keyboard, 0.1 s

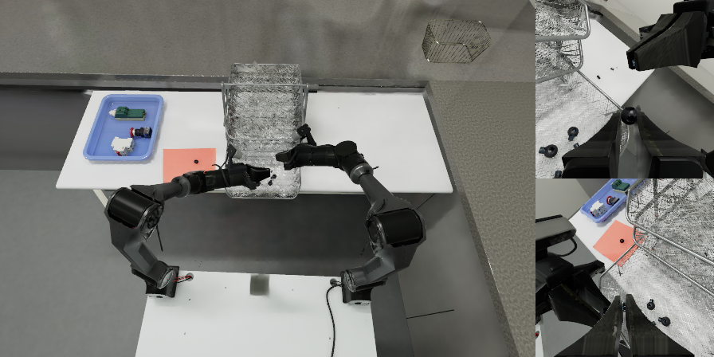R 40 770 498, -81 50 31, 55 43 72, 2. L -4 810 464, 92 26 29, 39 -54 -75, 14. Camera 978, 0 88 48, 100 0 0

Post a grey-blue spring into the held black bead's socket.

R> d1 f6 s4 x2 L> f1 x14
